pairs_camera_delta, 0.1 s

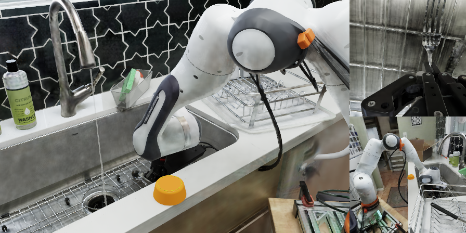R -45 228 1072, -6 85 52, -70 34 -63, 5. Camera 733, 0 -89 -46

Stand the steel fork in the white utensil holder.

position x=+1 y=-37 z=-20 rotation rx=+0.4 ry=-1.1 rz=-2.7 grip=-5
